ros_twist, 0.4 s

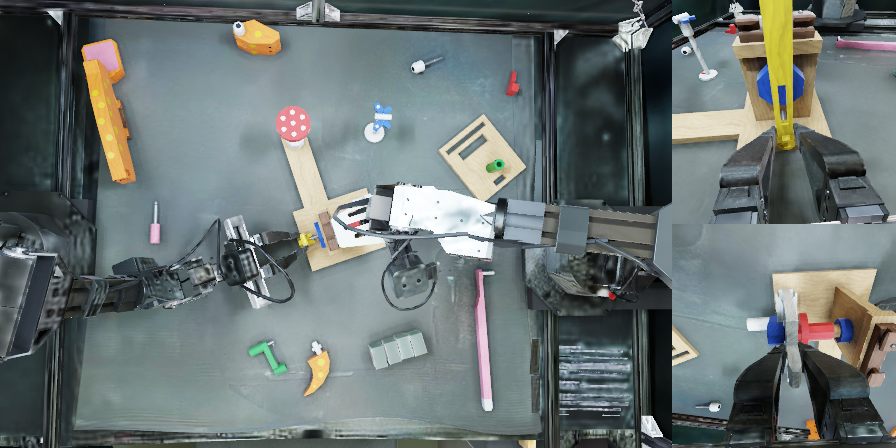R 62 -94 109, 1 1 -100, -31 95 0, 9. L 21 24 41, 32 -91 -27, -94 -33 -2, 15. Camera 10 10 846, 5 -6 -100, 1 -100 6

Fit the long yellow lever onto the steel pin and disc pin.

right_twist: {linear: {x: 0.000, y: 0.000, z: 0.000}, angular: {x: 0.00, y: 0.00, z: 0.00}}
right_gripper: {position: 0.000}
left_twist: {linear: {x: 0.008, y: -0.010, z: 0.001}, angular: {x: -0.01, y: 0.00, z: 0.01}}
left_gripper: {position: 0.000}
